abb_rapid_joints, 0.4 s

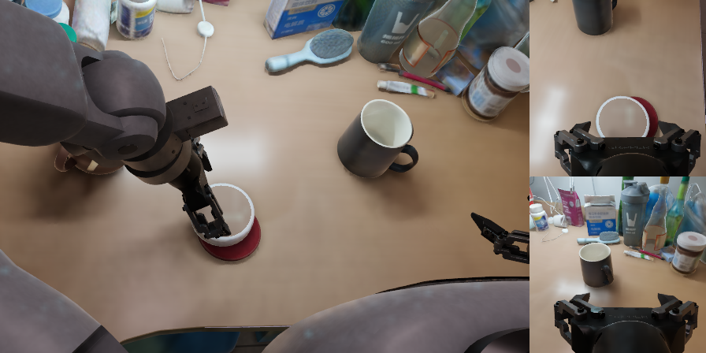R joints -121 73 70 136 21 -31 -36, 300 -334 152, 79 22 -57, 26 -96 -1, 102. L joints 144 45 -67 -116 -75 17 8, 339 48 63, 5 -52 -85, -98 -19 6, 102. Camera -3 212 828, 43 -26 -86, -10 -96 25
T_ROB_R: MoveAbsJ [-121.3,73.4,70.4,135.7,20.7,-31.3,-36.4], vmax, fine, tool0;
T_ROB_R: g_MoveTo 101.8;
T_ROB_L: MoveAbsJ [144.2,44.7,-67.3,-115.7,-75.1,17.3,7.9], vmax, fine, tool0;
T_ROB_L: g_MoveTo 101.6;

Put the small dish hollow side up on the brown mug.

T_ROB_L: MoveAbsJ [145.4,45.2,-67.0,-115.2,-74.2,16.7,7.1], vmax, fine, tool0;
T_ROB_L: g_MoveTo 101.8;
